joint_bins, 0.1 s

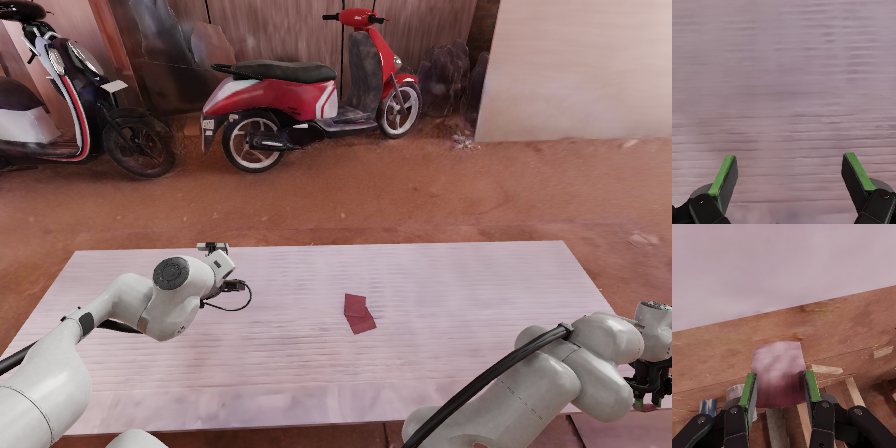R joints -54 59 -23 -65 -15 117 -53, 169 -1047 90, -52 -15 -84, -2 -98 19, 46. L joints -31 -39 26 -154 33 143 -27, 460 270 340, 47 0 -88, 1 -100 0, 91. Camera -81 -31 1159, 70 -5 -71, -4 -100 2

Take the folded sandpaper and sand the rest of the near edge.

123 122 134 122 137 135 121 17 128 128 128 128 128 128 128 254
